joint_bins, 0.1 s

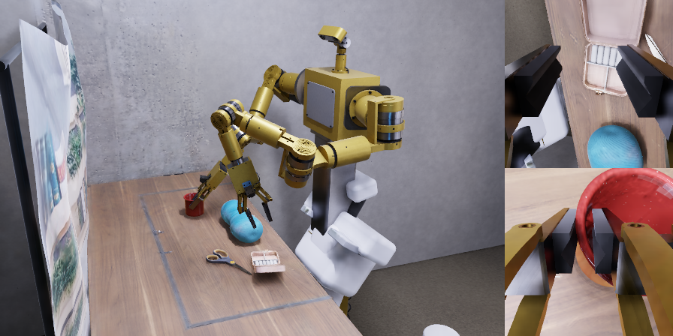R joints -52 105 63 -67 -31 94 52, 549 -144 66, 55 -28 -79, -26 -95 15, 11. L joints 4 70 -26 -54 -84 124 -132, 429 368 205, -34 7 -94, 93 -14 -34, 45. Camera 936 1677 907, -32 -88 -34, -94 34 0

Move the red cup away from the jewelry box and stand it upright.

128 128 128 128 128 128 128 0 128 128 128 128 128 128 128 129
